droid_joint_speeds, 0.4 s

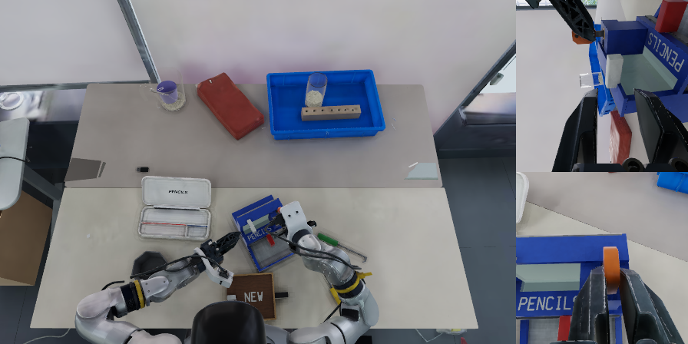R joints -28 -49 -1 -30 81 69 -27, 327 -125 131, 77 33 -54, 39 -92 -1, 8. L joints -53 68 -76 -33 25 13 6, 272 -7 128, 54 -82 -21, -11 18 -98, 25. Camera 36 -45 1039, 42 -3 -91, -7 -100 0

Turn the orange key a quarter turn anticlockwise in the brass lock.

[0.09, 0.01, 0.05, 0.00, -0.18, -0.10, 0.13, 1.00, 0.00, 0.00, 0.00, 0.00, 0.00, 0.00, 0.00, 0.71]
